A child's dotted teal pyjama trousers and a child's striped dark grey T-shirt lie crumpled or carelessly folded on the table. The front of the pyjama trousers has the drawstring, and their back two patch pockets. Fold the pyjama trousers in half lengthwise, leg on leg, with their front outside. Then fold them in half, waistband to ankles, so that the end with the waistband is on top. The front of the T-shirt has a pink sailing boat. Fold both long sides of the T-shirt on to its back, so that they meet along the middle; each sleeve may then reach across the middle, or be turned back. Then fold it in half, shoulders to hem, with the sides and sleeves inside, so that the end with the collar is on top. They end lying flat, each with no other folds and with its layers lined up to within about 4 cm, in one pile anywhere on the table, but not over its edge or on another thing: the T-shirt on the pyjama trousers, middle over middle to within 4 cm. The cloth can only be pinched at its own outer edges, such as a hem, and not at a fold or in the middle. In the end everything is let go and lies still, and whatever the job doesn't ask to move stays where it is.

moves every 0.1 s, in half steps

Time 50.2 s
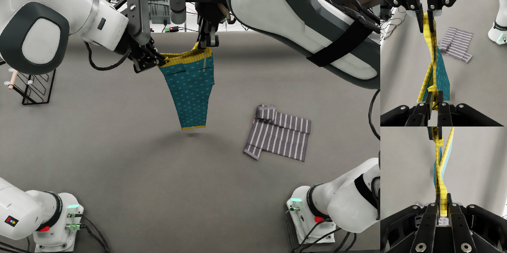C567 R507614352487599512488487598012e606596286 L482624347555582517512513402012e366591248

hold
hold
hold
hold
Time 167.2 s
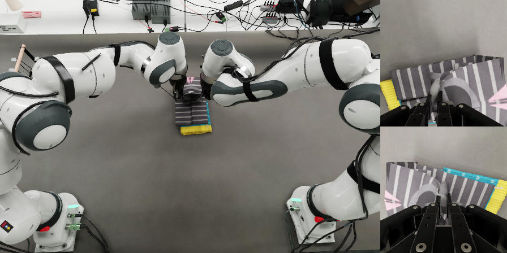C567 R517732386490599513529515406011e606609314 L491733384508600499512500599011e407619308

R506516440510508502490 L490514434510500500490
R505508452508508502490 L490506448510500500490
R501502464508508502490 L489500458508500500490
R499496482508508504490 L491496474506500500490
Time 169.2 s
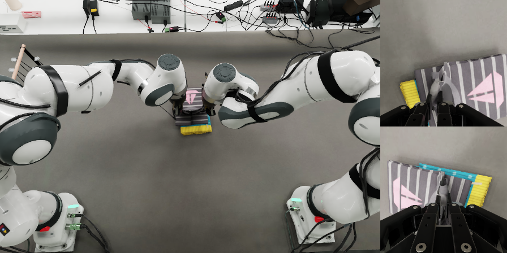C567 R518735372489598518525520405011e605604306 L491736369507600505512494599011e406612299

hold
L500504502
hold
hold
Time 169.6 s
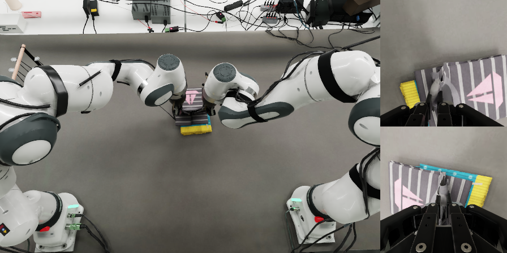C567 R518735372489598518525521405011e605604305 L490736369507600505512494599011e406612299

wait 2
R498508490502500500490 L502508492502502500490
R499514482 L500514484
R497526466506500502490 L501526468506502500490
R497534456508502502490 L499532458508502500490
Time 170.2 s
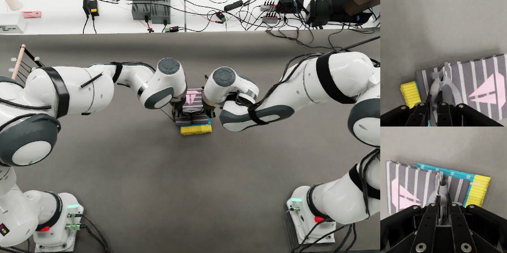C567 R518737370489597520525523406011e604604305 L491738367507600507513492599011e406612299

R499534454510502502490 L499532454510502500490
R501530458508502500490 L497528458508502500490
R503524468506502500490 L495520466508500500490
R503516478506500500490 L493512476506500500490
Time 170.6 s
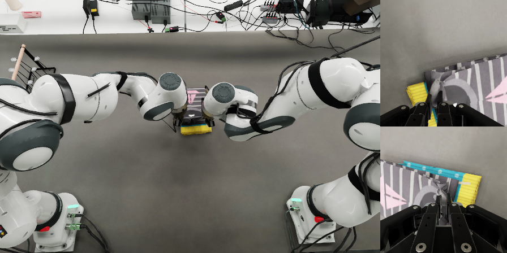C567 R518742364489596524525526407011e602604304 L491744362507599510514489598011e408612297

R502512484e479498477 L493506482
R502512486504500502490e477498475 L492504484504500500490
R502508488 L492502488
R500506484502502502490 L494504488
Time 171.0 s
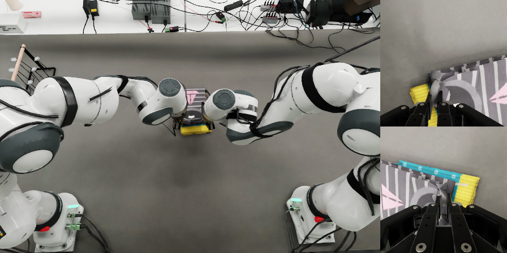C567 R518745362489596527525529408011e598605301 L491746359507599513514487598011e409611296

R502506484 L494504486504500500490
R504504486502502500490 L494504488
R504502492502502500521e487496478 L496500490504500502521
R504500494502500500521e489496480 L496498494502500502521
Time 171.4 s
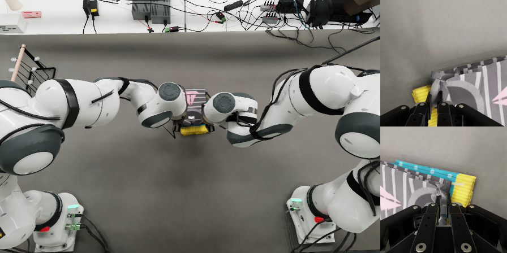C567 R518746361489595528525530408016e597605300 L491747358507599514514485598016e409611295

R502498496502500500521 L496494496502498502521
R502496492500502500511 L496494498500498500511
R502496494 L494494500
R504496496 L494494500
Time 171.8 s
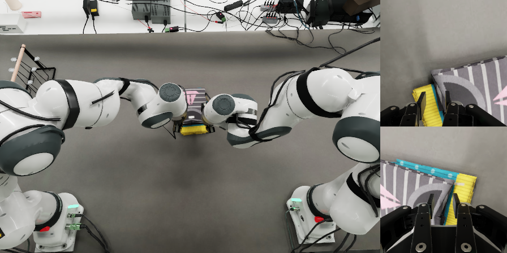C567 R518746360489595529525531408032e596605299 L491747358507599514514485598032e409611295

R504496496 L496494498
R502498496 L496496498
L498496496
hold
